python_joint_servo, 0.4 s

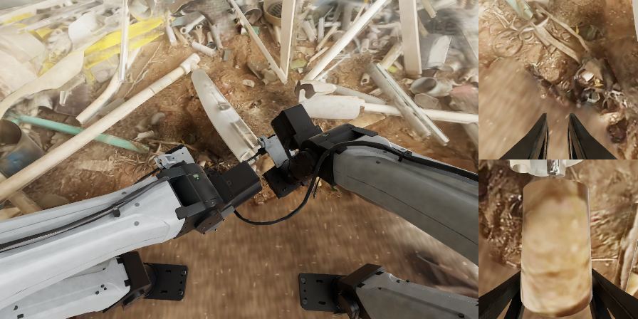R joints 29 84 50 -43 -2 -8, 246 -88 63, 18 14 -97, 61 -79 0, 57. L joints -53 78 44 -56 -42 -90, 213 136 98, 53 40 -75, 61 -79 1, 21. Camera 54 2 544, 45 4 -89, 5 -100 -1
right.servo_j([0.499, 1.470, 0.869, -0.742, -0.033, -0.146])
right.gripper.move(0.057)
left.servo_j([-0.918, 1.365, 0.775, -0.979, -0.730, -1.578])
left.gripper.move(0.021)

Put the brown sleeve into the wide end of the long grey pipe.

right.servo_j([0.517, 1.512, 0.834, -0.655, -0.033, -0.155])
right.gripper.move(0.045)
left.gripper.move(0.020)
